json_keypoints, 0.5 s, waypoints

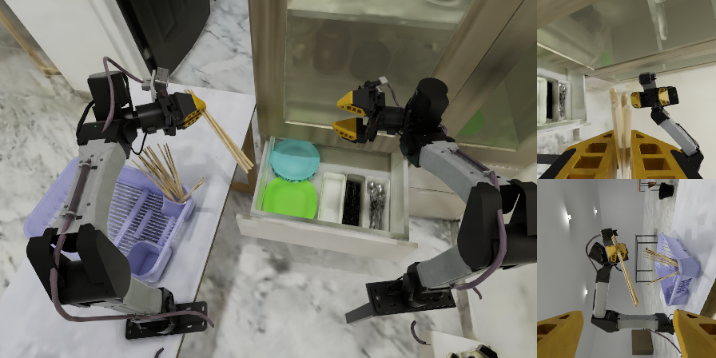R 367 -151 290, 22 98 0, 1 -1 -100, 69. L 399 164 322, 34 -91 -21, -19 -29 94, 7. Camera -87 43 860, 47 -2 -88, -9 -100 -2
{"right": {"points": [341.2, -267.7, 290.3, 366.8, -150.3, 334.5, 367.5, -150.7, 245.3]}, "left": {"points": [358.1, 273.4, 347.5, 396.6, 159.7, 334.5, 401.8, 167.5, 309.3]}}

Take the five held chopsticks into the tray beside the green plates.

{"right": {"points": [341.0, -264.9, 286.0, 365.2, -147.4, 330.1, 364.3, -147.2, 241.9]}, "left": {"points": [424.5, 105.7, 298.6, 423.7, -14.7, 301.4, 424.3, -13.5, 281.5]}}
